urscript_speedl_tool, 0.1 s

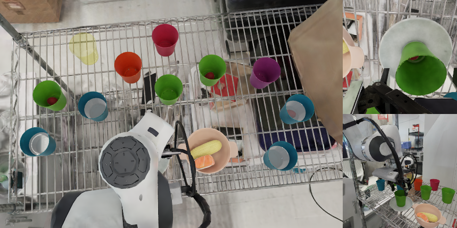R -70 762 98, -2 99 16, -99 0 -17, 89. Camera 855, 0 97 26, 100 0 0

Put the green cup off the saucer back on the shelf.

speedl(in_tool([0.000, 0.000, 0.000, 0.00, 0.00, -0.03]), a=5)
rq_move(1)
